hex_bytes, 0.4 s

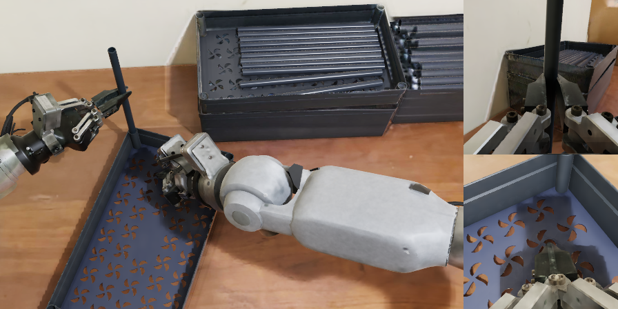R -131 868 459, -56 70 45, 63 0 78, 0. L -174 717 533, 80 -6 60, 60 -1 -80, 11. Camera 880, 0 86 50, 100 0 0

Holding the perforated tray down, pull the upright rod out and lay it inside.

7F18028078027FA804FFFA0780182A7FC81980DFFF
